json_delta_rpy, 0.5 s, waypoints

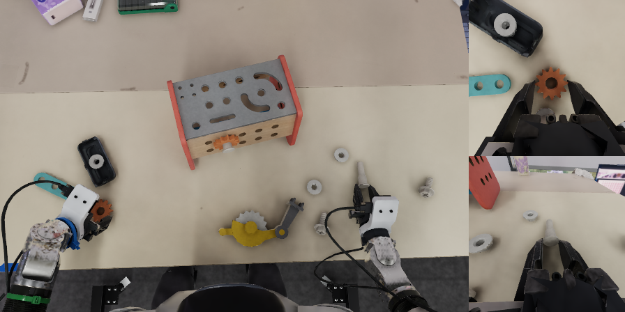R 248 -304 15, 92 -1 -39, 0 -100 1, 24. L 206 277 15, 43 -24 -87, -51 -86 -1, 51. Camera 103 -6 847, 26 -1 -97, -2 -100 1

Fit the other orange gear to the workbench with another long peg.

{"right": {"position": {"x": -15.9, "y": 73.9, "z": 81.9}, "rotation": {"roll": 9.3, "pitch": -1.0, "yaw": 27.6}, "grip": 0.00}, "left": {"position": {"x": 8.8, "y": -81.7, "z": 103.3}, "rotation": {"roll": -33.0, "pitch": -1.1, "yaw": -8.1}, "grip": 0.13}}
